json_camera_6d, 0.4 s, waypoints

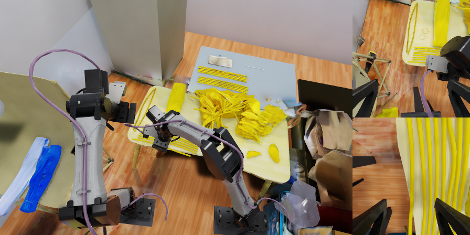R -70 120 939, -20 46 87, 30 -81 50, 64. L -200 -19 708, 5 3 100, 99 12 -6, 90. Camera 919, 2 -51 -86
{"right": {"position": [-0.070, 0.120, 0.939], "rotation": [-0.932, -0.362, -0.027, 0.301, -0.813, 0.499], "gripper": 0.064}, "left": {"position": [-0.200, -0.019, 0.708], "rotation": [0.126, -0.992, 0.024, 0.991, 0.125, -0.056], "gripper": 0.090}}

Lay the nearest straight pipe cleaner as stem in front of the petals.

{"right": {"position": [-0.077, 0.138, 0.971], "rotation": [-0.934, -0.357, -0.024, 0.299, -0.816, 0.496], "gripper": 0.014}, "left": {"position": [-0.200, -0.019, 0.708], "rotation": [0.127, -0.992, 0.024, 0.991, 0.125, -0.057], "gripper": 0.090}}
